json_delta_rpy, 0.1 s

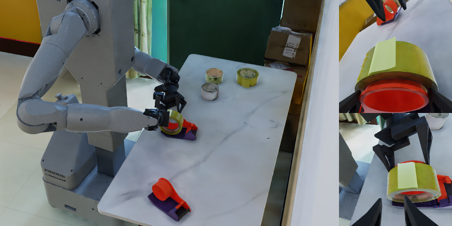R 401 -189 133, -22 81 -55, 97 26 -1, 27. L 408 -92 75, 41 -86 -32, -83 -19 -53, 78. Base. Head 0 54. Camera 1114 -1631 1408, -33 71 -62, 91 42 0

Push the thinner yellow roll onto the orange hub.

{"right": {"position": {"x": 3.4, "y": -1.1, "z": 4.3}, "rotation": {"roll": -0.1, "pitch": -0.6, "yaw": 0.0}, "grip": 0.32}, "left": {"position": {"x": -1.8, "y": -1.0, "z": -2.5}, "rotation": {"roll": 0.1, "pitch": -1.1, "yaw": -0.1}, "grip": 0.75}}
